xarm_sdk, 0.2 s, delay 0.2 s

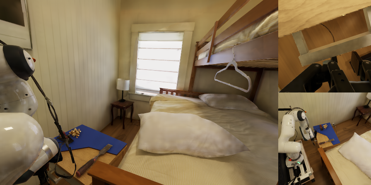R 283 349 -143, 14 -1 -99, -39 -92 -4, 29. Camera 15 -280 538, 90 37 -24, 39 -92 7
arm.set_servo_cartesian([283.1, 349.3, -143.0, -177.6, -7.4, -23.1])
arm.set_gripper_position(282)

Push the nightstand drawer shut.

arm.set_servo_cartesian([269.3, 350.6, -83.3, -177.1, -8.5, -24.1])
arm.set_gripper_position(466)
